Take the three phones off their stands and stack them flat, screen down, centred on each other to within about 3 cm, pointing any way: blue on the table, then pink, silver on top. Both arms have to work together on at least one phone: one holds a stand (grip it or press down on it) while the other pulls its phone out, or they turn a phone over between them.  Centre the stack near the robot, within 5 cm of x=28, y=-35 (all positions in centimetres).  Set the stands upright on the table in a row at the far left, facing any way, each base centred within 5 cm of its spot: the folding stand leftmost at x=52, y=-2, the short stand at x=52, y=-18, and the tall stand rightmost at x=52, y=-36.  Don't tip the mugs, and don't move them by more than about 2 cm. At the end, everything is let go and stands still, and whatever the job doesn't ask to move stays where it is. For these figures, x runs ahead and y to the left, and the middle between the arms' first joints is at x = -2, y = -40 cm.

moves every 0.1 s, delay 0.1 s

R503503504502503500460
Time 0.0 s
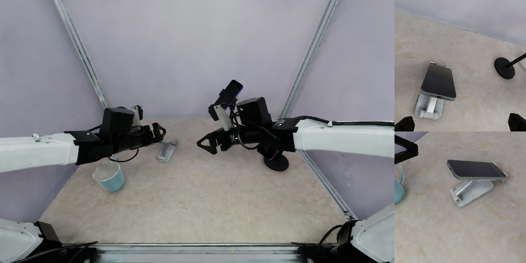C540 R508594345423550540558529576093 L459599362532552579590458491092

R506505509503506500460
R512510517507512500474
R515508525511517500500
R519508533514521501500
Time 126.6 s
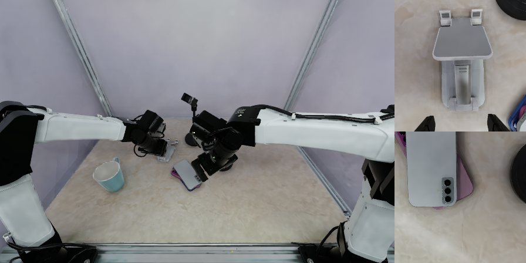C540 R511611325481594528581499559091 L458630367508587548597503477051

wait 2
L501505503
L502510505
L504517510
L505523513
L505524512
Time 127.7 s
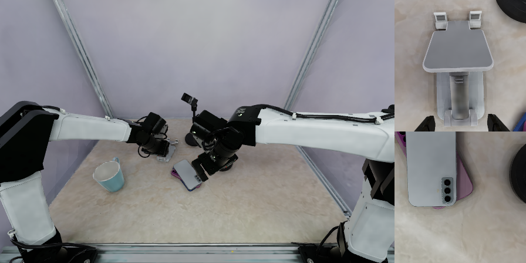C540 R511611325481594527581499559091 L460635370509587548597503477051

L502519508
L502519507
L502519508
L502521509
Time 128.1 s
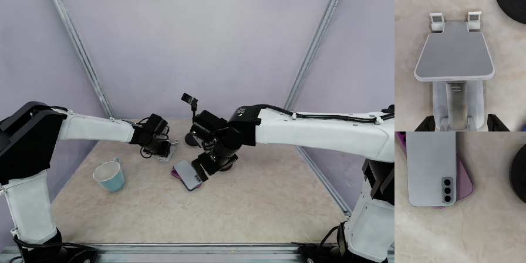C540 R511611325481594527581499559091 L461637372509587548597503477051

L501522507
L499520506
L499517505
L499514504
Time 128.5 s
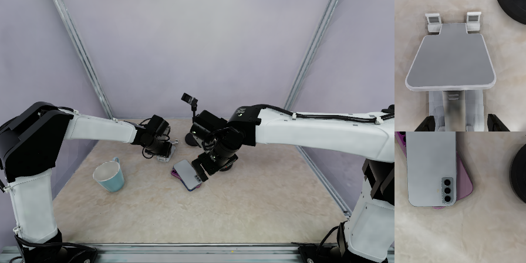C540 R511611325481594527581499559091 L462639373509587548597503477051

L498514504
L498515504
L498515503
L498514503
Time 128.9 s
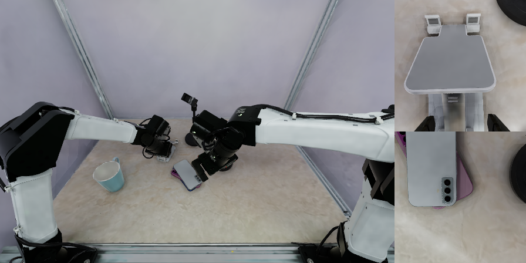C540 R511611325481594527581499559091 L462639373509587549597503477051

L498509501
L500503501
hold
hold
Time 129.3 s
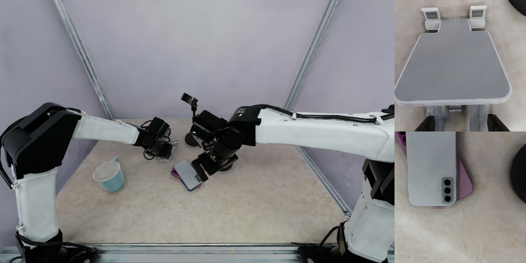C540 R511611325481594527581499559091 L462642374509587548597503477051

hold
hold
R507497499 L500500499500500499460
R514493498 L499500499500500499460
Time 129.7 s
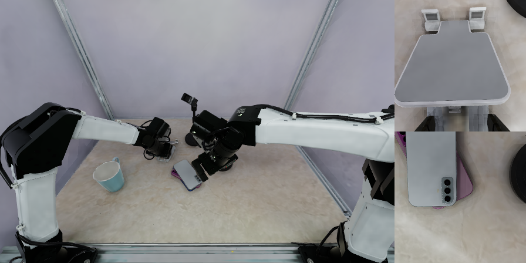C540 R511611325481594527581499559091 L462642374509587548597503477043

R527486496 L499500499500500500464
R537480493 L499500498500500500478
R534482493 L499500498500499500478
R536482492 L499500498500499500478
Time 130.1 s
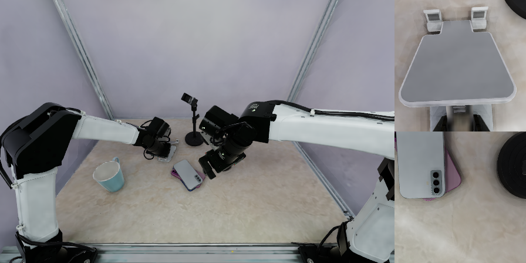C540 R518606325480594528582500557091 L462642374509587548597503476023

R537486491499498498500 L499500498
R540489490499498496500 L499500498
R543486490499498497500 L500493500501500499490
R543484490499497497500 L501485502502500499490
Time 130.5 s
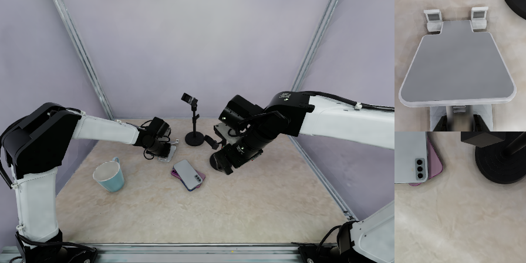C540 R529599324480593529582500557091 L462642374509587548597503476023

R543485490498497497500 L502478503
R543486489498497496500 L500470503503499499490
R543488488498497496500 L500462503503499498490
R542490487497496496500 L500456505503500498490
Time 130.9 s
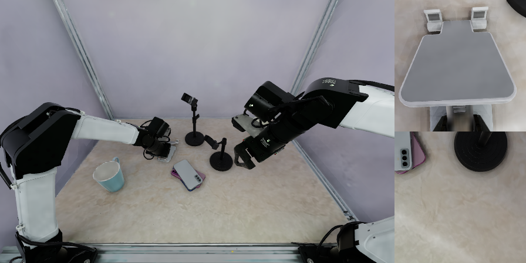C540 R543590322479593531583501556091 L461642373508588546597503476023

R543489488497496496500 L495454512504499497490
R542488488497496496500 L489454518506499497490
R540488488497496496500 L483459520506499497490
R537487488497495496500 L473466522505499498490
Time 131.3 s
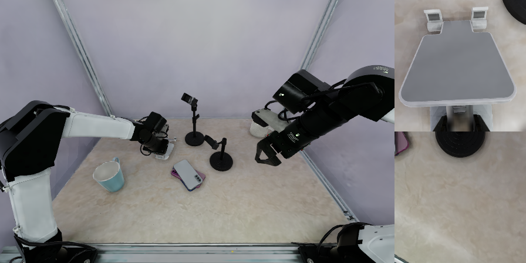C540 R555585321480593530583500555091 L459636374508588546597502478023

R534485490498495497500 L469471524505500498490
R530483492499495498500 L467473526505500498490
R523485493499495499500 L465473527506501498490
R517488493499495499500 L466473527507502499490
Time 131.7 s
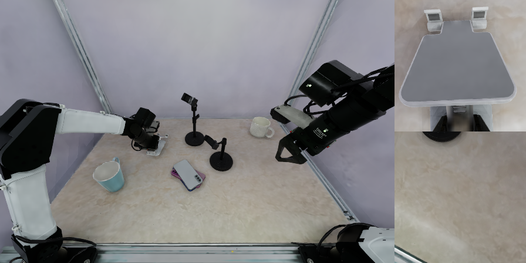C540 R568580318482594530584498554091 L445636380505589545598503483023

R513491494499495499500 L467473527507502498490
R507494496499495500500 L467473529507503499490
R502495498499496500500 L466473530507503498490
R498496499500496500500 L466474532508503499490
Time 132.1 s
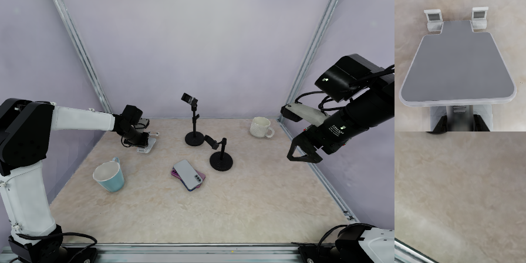C540 R572579317483594529583498556091 L433635384505589546599503484023

R496497500500496501500 L465478531507502499490
R496498501500497501500 L465483529505502499490
R497498501 L467487529504503499490
R497498502 L466492528503503500490
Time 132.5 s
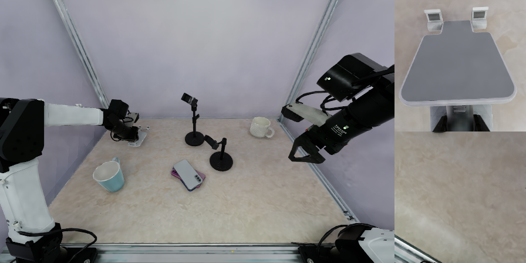C540 R572578316482594528582499557091 L420631391504587549599503486023

R498499502 L466495526502503500490
R499500502 L476495520502503500490
R499501502 L485500517502504499490
R499501502 L492504514502504499490
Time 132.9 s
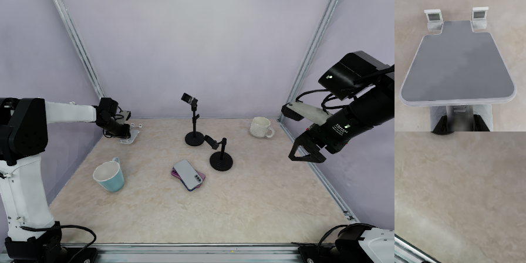C540 R571577317481594528581499559091 L408633396502587549599504488023

L498510512502504499490
L502511512503504499490
L502508512504503499490
L502505511504502499490
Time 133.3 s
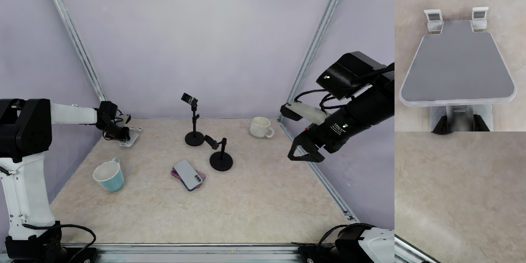C540 R571578317481594528581499559091 L406638396503588547599504486023

L502506509503502499490
L502509506502502499490
L502510504
L502511503
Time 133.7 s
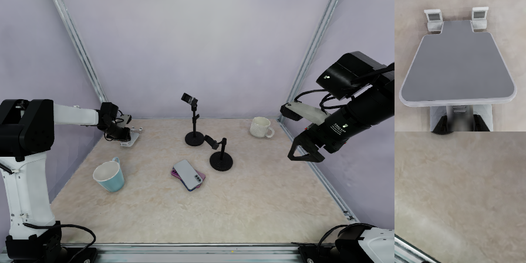C540 R571578317481594528581499559091 L406640398503588548599504486023

L502509504
L502507506
L502504506
L502504505
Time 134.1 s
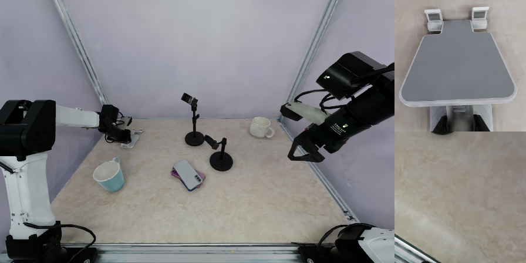C540 R571578317481594528581499559091 L406642397503588548599504486023

L501503503
L502503503
L502503503
L501503503
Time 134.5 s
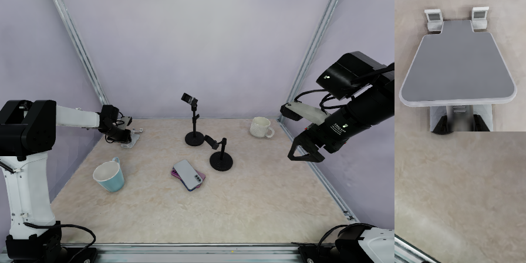C540 R571578317481594528581499559091 L406642398503587549599504486023

L501503502
L501503501
L501503501
L500503500
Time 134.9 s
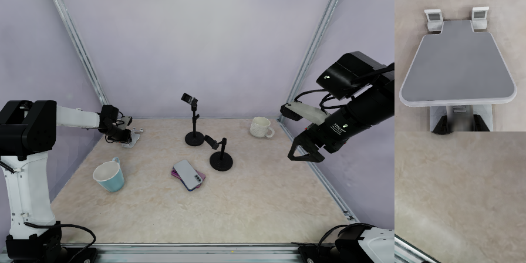C540 R571578317481594528581499559091 L407642398505587550599503485023

L500503500
L500503499
L500503499
L500503499
L500503499
L500503499
L500502499
L500503499
L500502499498500500530
L500502499498500500530
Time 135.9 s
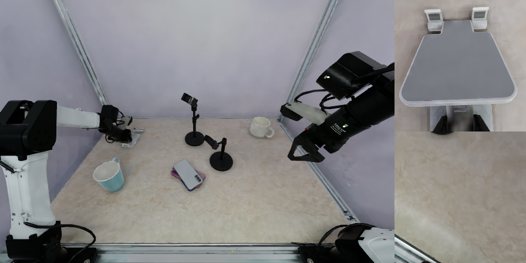C540 R571578317481594528581499559091 L407642399505586550599503484024

L500502499498499500527
L500495500
L499495499
L500495499
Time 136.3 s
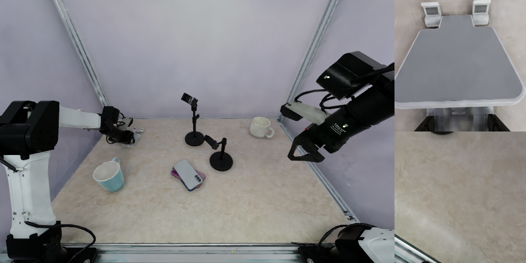C540 R571578317481594528581499558091 L407644399505587549599503484051

L500495499
L500495500
L500495500
L500495501
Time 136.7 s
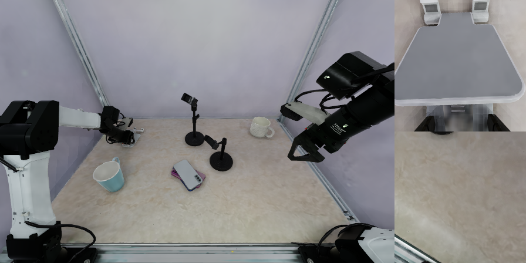C540 R571578317481594528581499558091 L407644398505588548599503484051

L500495501
L499488497
L498481493
L497471486
L497460481
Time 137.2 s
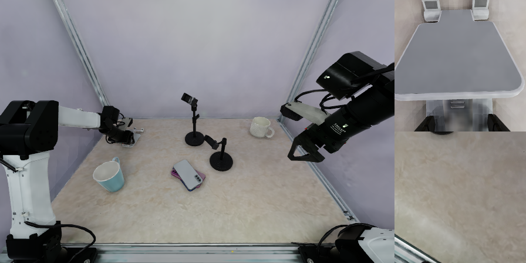C540 R571578317481594528581499558091 L407642397505588546599502484051

L506460477504500500500
L514466473504500499500
L527482472504500499500
L537493474505500498500
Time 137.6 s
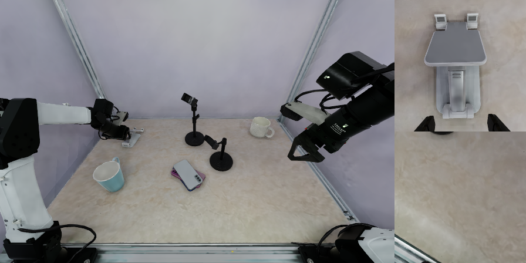C540 R571578317481594528581499558091 L407631392505586550599503486051

L544498477506500498500
L545496482509499498500
L541490487512497498500
L540487489513496498500
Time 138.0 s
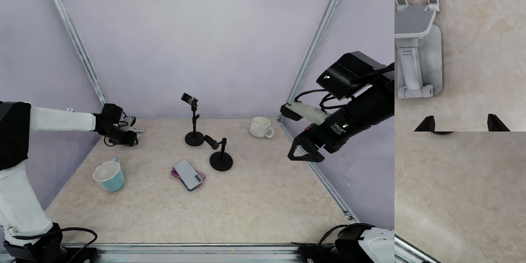C540 R571578317481594528581499558091 L421632383507586550599501483051

L528487495512496498500
L528488495512496498500
L529490492512495498500
L536491486512495498500
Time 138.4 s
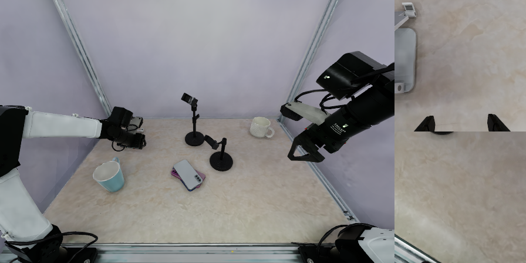C540 R571578317481594528581499558091 L432630379507582556599502485051

L531490489510497498500
L530488491511496498500
L527488492512494498500
L532490486513494498500
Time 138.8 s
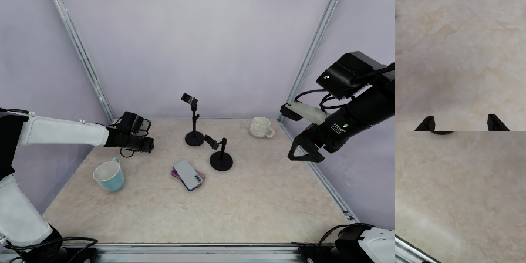C540 R571578317481594528581499558091 L443629374507579561599502485051

L527491488511496498500
L528490489511495498500
L527488491512493498500
L532488487513493498500
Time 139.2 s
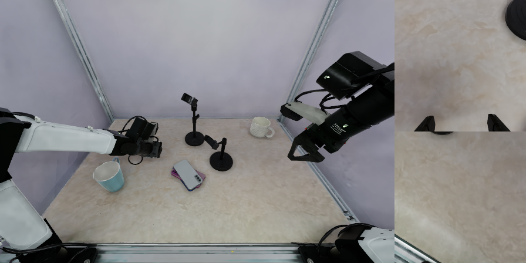C540 R571578317481594528581499558091 L453628369507575566599503487051

L527491488511495498500
L526494489510494498500
L524496490510493499500
L531497487511492499500
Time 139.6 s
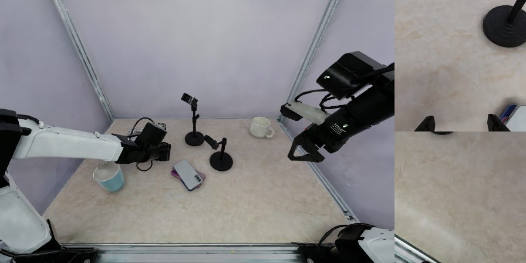C540 R571578317481594528581499558091 L464625364505568573599503490051

L528499490509495499500
L530496492510494499500
L530492495512493498500
L536491493513492498500
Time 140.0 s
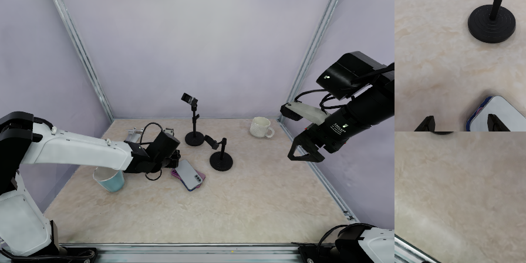C540 R571578317481594528581499558091 L473626358505565576599504491051

L530494492510494499500
L529496492510494499500
L527496493511493500500
L533497491512492500500
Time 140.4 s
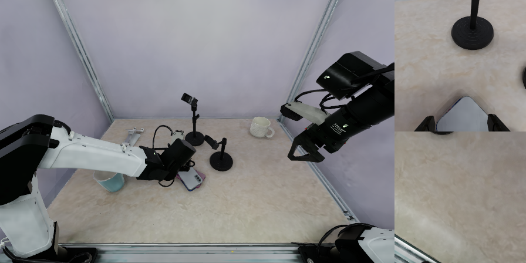C540 R571578317481594528581499558091 L485624355504558581600502493051

L525499491509494501500
L526500490509494501500
L525499493510493502500
L534499492512493502500
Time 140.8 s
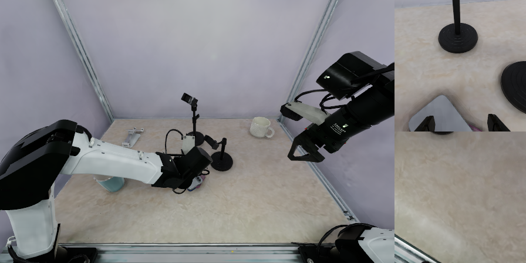C540 R571578317481594528581499558091 L496623352503552585600502496051

L525502492509495502500
L525504490509495503500
L525502494510494503500
L535501496513494502500
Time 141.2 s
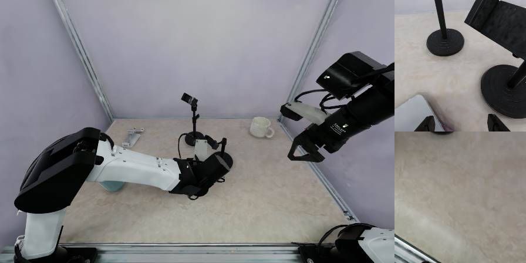C540 R571578317481594528581499558091 L507623349501546589600501498051

L524503495510495503500
L524506494510496503500
L524504498510495503500
L529502502511495502500
